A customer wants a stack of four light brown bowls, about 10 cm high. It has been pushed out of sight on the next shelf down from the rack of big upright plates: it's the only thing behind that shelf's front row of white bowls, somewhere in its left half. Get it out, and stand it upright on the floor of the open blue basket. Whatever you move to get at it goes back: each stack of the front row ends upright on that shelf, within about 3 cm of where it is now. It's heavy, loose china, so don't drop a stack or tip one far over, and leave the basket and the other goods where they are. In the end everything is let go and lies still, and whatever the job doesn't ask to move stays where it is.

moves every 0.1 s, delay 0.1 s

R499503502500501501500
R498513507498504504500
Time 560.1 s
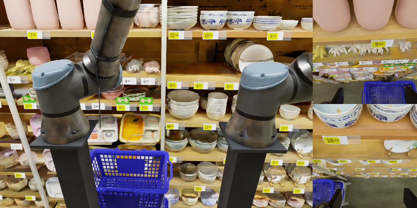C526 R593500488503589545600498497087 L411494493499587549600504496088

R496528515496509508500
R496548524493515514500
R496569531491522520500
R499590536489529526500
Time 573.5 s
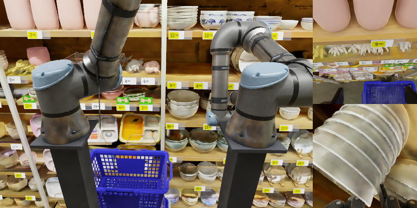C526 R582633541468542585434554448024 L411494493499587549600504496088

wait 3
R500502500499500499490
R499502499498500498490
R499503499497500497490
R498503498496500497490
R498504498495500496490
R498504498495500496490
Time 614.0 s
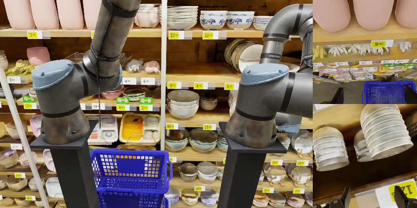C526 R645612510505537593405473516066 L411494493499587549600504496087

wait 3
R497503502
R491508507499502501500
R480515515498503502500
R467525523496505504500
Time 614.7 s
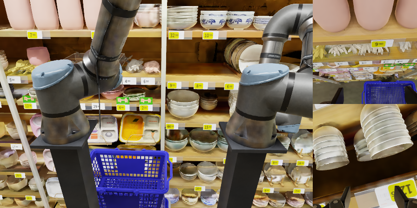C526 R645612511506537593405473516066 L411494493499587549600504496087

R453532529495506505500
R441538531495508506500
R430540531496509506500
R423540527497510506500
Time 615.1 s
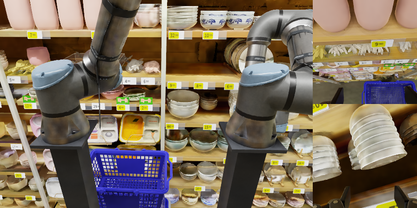C526 R635618518509540591407470522066 L411494493499587549600504496087

R418538521498510506500
R418533514500511506500
R420528506502510505500
R425522499504510505500
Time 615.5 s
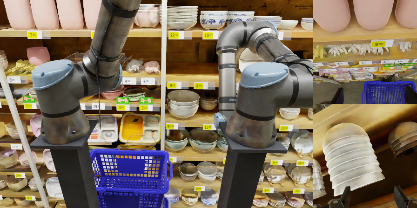C526 R616627525514542590411466530066 L411494493499587549600504496087

R432516494506509504500
R442510491506508504500
R454506490506506503500
R467503491505504502500
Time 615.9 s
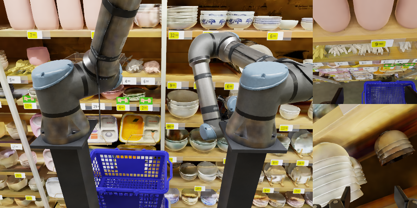C526 R600631525520539590415462535066 L411494493499587549600504496087

R479502493503503501500
R488502495
R494502497
R497502498
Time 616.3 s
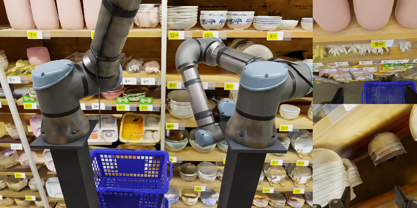C526 R593631523522536591416459536066 L411494493499587549600504496087

R499502498
hold
hold
hold
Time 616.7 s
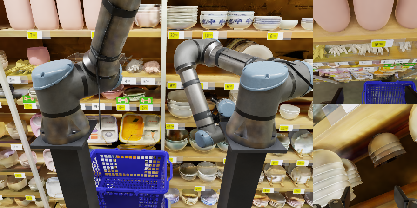C526 R593632523522536591416459537066 L411494493499587549600504496087

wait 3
R500504509
R501516531501502502500
R503527562502504503500
R507530591502506504500
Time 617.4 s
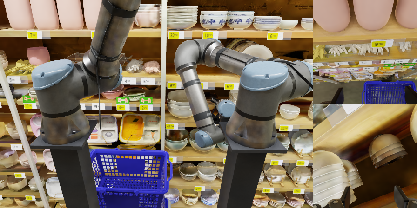C526 R593634525523536590417459537066 L411494493499587549600504496087

R512526607503507504500
R513517599502506504500
R511508574502504503500
R508502548502502502500
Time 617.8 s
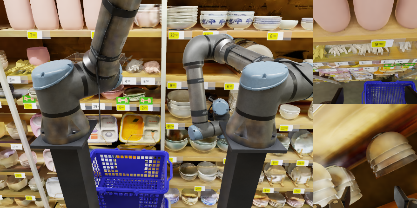C526 R596641546526536590420456541066 L411494493499587549600504496087

R505499527
R502498514
R501497507
R500497504
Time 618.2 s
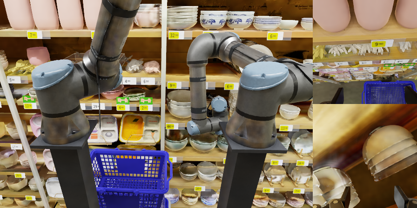C526 R597642555527535590421455541066 L411494493499587549600504496087

R500497503
R499498501
hold
hold
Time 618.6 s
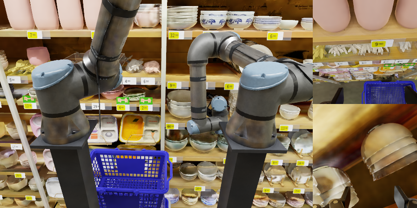C526 R597641556527534590421454541066 L411494493499587549600504496087

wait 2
R499501504
R499500509499499501500
R500501515
R500501520500498502500
R501502523500497502500
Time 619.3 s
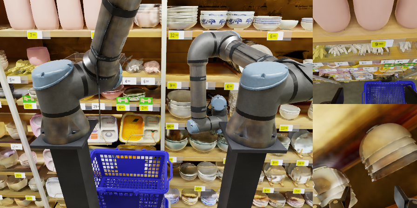C526 R597641557526535590421454541066 L411494493499587549600504496087

R501502524500497502500
R501502519
R503503519
R504505518
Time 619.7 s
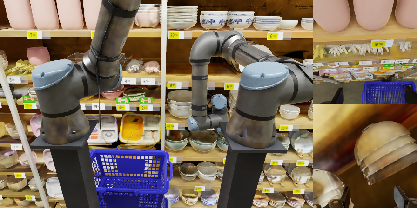C526 R597642563523535591421453539066 L411494493499587549600504496087

R505506519
R506506518
R506507517
R505507513
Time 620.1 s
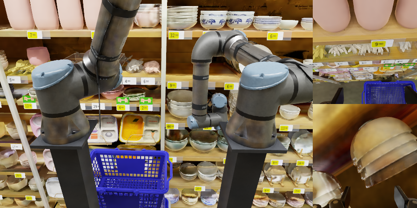C526 R598642567523535591421452538066 L411494493499587549600504496087

R506508511500500499500
R506508510
R507508509500501499500
R507508508
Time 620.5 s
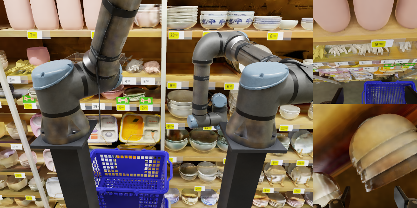C526 R599643570523535591421453538066 L411494493499587549600504496087

R507508508499502499500
R506507507
R506507506
R506507505
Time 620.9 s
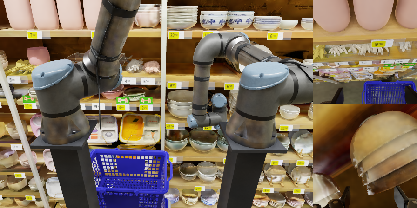C526 R600644572524535591421453539066 L411494493499587549600504496087

R505506505
R505506504
R504506504499501499500
R504506503
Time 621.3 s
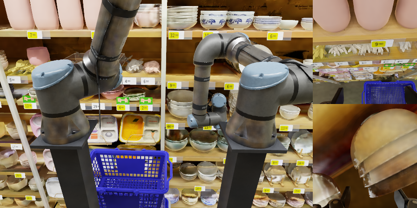C526 R601645574525535590421453540066 L411494493499587549600504496087

R504506503
R504505502
R504505502
R504505502
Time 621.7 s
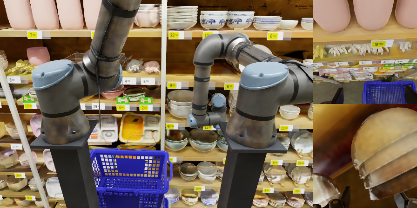C526 R602645575525535590421454540066 L411494493499587549600504496087

R504505502499501499500
R504505502
R504505502
R504505502
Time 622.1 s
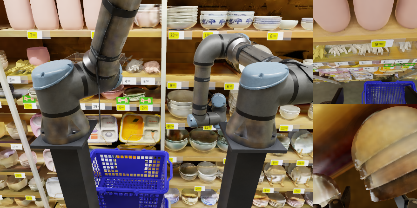C526 R602646575526535590421454541066 L411494493499587549600504496087

R504505502
R504505502
R503505501
R503505501
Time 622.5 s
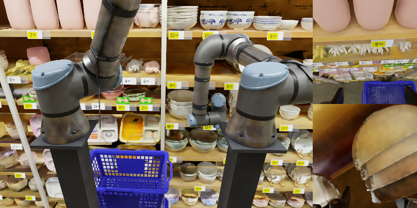C526 R603646576527535590421455541066 L411494493499587549600504496087

R502504500
R502504499
R502504499
R502504499
R502503499
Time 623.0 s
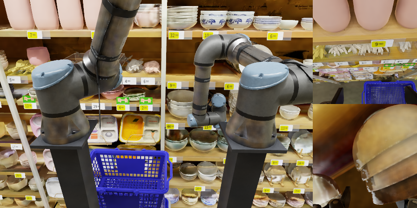C526 R603646576527535590421455541066 L411494493499587549600504496087

R501502499
hold
hold
hold
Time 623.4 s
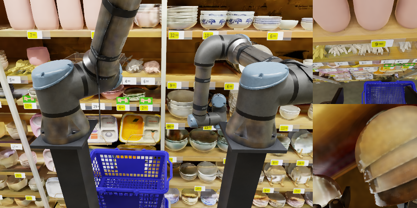C526 R603647576527536590421455541066 L411494493499587549600504496087

hold
R500500500500501500460
R500500500500501500460
R500500500500501500460
hold
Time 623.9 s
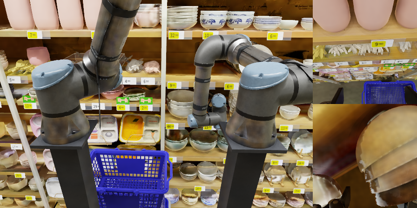C526 R604647576527536589421455542058 L411494493499587549600504496087

R499500501500500500460
R499500501500500500464
R499499501500500500474
R499499501500500500474
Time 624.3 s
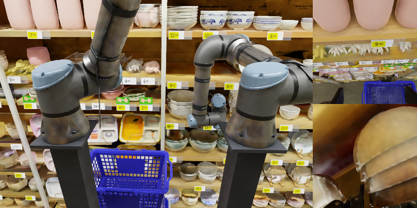C526 R604647576528536589421455542022 L411494493499587549600504496087

R499498501500500500482
R499498501500500500484
R499499501500500500484
R500499501500500500484
